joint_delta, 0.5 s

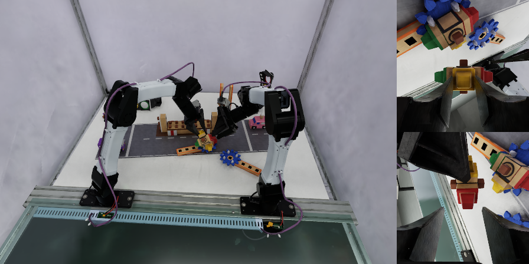R joints 12 99 70 -56 -60 -21, 251 -110 137, -14 86 -50, 51 -37 -78, 58. L joints -39 120 102 -57 29 -49, 274 -48 117, -13 -53 -84, 14 -85 51, 31. Camera -459 -83 819, 72 5 -69, 6 -100 -1

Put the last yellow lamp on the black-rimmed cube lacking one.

R518491524532485331528 L508467436516500678469
